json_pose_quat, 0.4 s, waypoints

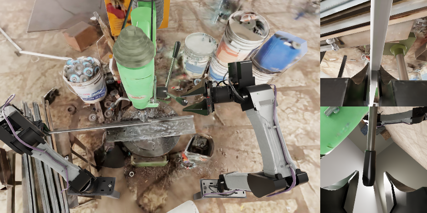R 215 -82 439, 6 95 -32, -62 -22 -75, 44. L 256 607 10, -1 -4 -100, 99 17 -2, 10. Camera -98 7 933, 51 -1 -86, 2 -100 2
{"right": {"position": [0.215, -0.082, 0.439], "rotation": [0.558, -0.761, 0.283, 0.171], "gripper": 0.044}, "left": {"position": [0.256, 0.607, 0.010], "rotation": [0.007, 0.644, 0.765, -0.018], "gripper": 0.010}}

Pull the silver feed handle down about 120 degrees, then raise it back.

{"right": {"position": [0.219, -0.070, 0.435], "rotation": [0.543, -0.770, 0.289, 0.169], "gripper": 0.039}, "left": {"position": [0.256, 0.604, -0.012], "rotation": [0.026, 0.653, 0.756, -0.029], "gripper": 0.000}}
